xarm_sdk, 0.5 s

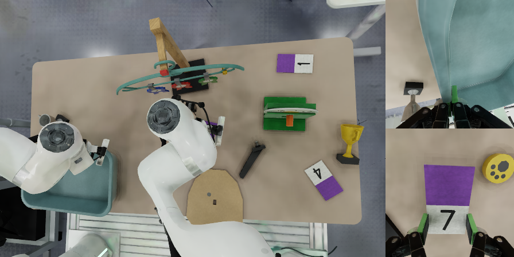R 517 -50 56, 0 2 -100, -98 20 1, 61. L 435 366 91, -11 52 -85, -99 5 15, 4. Camera 467 -210 860, 5 19 -98, 1 -98 -19
right.set_servo_cartesian([516.7, -49.8, 55.5, 179.6, 0.9, -101.3])
right.set_gripper_position(595)
left.set_servo_cartesian([435.1, 366.3, 91.4, 169.7, 30.5, -98.1])
left.set_gripper_position(36)

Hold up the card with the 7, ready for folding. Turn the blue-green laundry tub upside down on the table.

right.set_servo_cartesian([495.5, -56.3, 87.1, 180.8, 5.1, -88.3])
right.set_gripper_position(201)
left.set_servo_cartesian([433.2, 314.2, 124.9, 178.6, 31.1, -92.1])
left.set_gripper_position(3)
